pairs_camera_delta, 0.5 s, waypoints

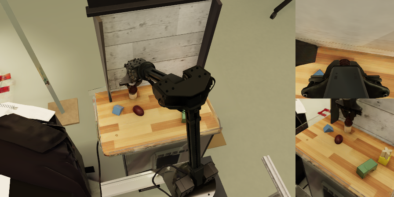R -52 -50 846, -13 26 96, 93 -30 21, 20. Camera 744, 0 -56 -83

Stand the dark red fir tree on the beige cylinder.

position x=-1 y=+2 z=+3 rotation rx=+0.0 ry=+0.0 rz=-0.1 grip=-5
